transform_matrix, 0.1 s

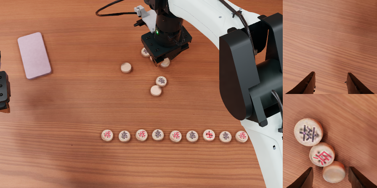R 433 -28 20, 1 3 -100, 51 -86 -2, 42. L 261 329 85, 0 0 -100, 25 -97 0, 33. Camera -7 20 707, 44 1 -90, 1 -100 0
right matrix: 0.858 0.513 0.010 0.433 0.512 -0.858 0.033 -0.028 0.026 -0.023 -0.999 0.020; gripper: 0.042
left matrix: 0.969 0.246 0.001 0.261 0.246 -0.969 0.002 0.329 0.001 -0.001 -1.000 0.085; gripper: 0.033

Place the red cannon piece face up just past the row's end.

right matrix: 0.858 0.513 0.004 0.432 0.513 -0.858 0.021 -0.031 0.014 -0.016 -1.000 0.015; gripper: 0.043
left matrix: 0.969 0.246 0.002 0.261 0.246 -0.969 0.003 0.329 0.003 -0.002 -1.000 0.085; gripper: 0.032
